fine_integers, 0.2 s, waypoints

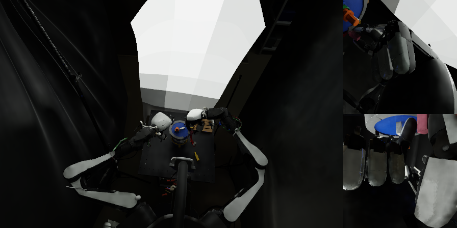R 462 -57 165, -70 32 -64, -52 -85 14, 22, tips 38 97 68, 41 49 72, 22 74 4, 36 74 -10, 49 73 -28. L 427 89 223, 13 -50 -85, 88 -35 34, 59, tips 23 -112 86, 22 -28 88, 23 -73 23, 40 -70 13, 57 -68 2. Camera -108 38 1168, 56 4 -83, 11 -99 3
46163,-5656,16456,-26237,8302,12831,2237,3830,9697,6785,4112,4875,7234,2218,7414,404,3629,7351,-1047,4875,7292,-2794,42655,8897,22349,22139,13851,-2191,5855,2262,-11225,8596,2158,-2781,8818,2326,-7266,2285,3954,-7014,1251,5671,-6756,200

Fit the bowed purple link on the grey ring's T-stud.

46882,-8060,19368,-25277,9551,12958,2936,3833,9664,6777,4111,4890,7228,2218,7414,403,3627,7351,-1049,4875,7292,-2795,39267,7868,19159,23658,12890,-3145,2345,2385,-9930,8415,2325,-3972,8582,2326,-7266,2284,3952,-7014,1248,5671,-6756,201
